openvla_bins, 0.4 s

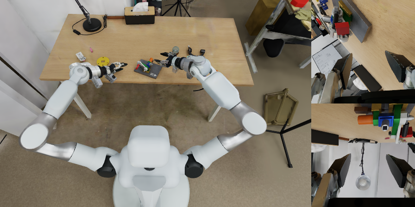R 16 -285 1008, -73 -37 58, -62 72 -32, 59. L -201 -236 1055, 66 -31 69, -61 33 73, 54. Camera 877, 1 -48 -88

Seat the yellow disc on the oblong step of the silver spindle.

132 132 124 87 114 167 155 92 115 137 126 69 133 255
